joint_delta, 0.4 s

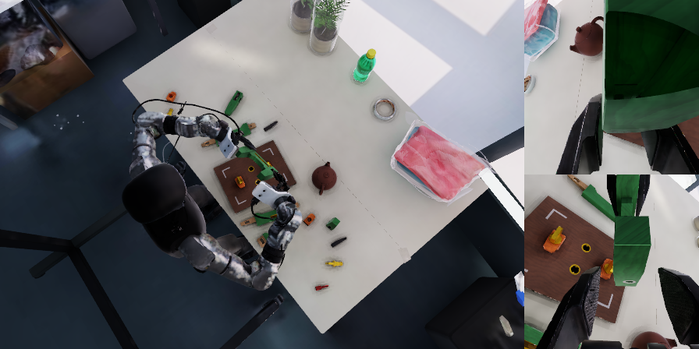R joints -32 -54 9 -14 16 7 71, 289 -76 178, 23 82 -51, 83 10 54, 48. L joints -38 61 -33 -25 -19 21 -38, 300 41 140, 42 -76 -49, -83 -9 -55, 26. Camera 107 -282 1257, 15 21 -97, 79 -61 -1

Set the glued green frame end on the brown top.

R494500499504500502498499 L500500503500500500502474
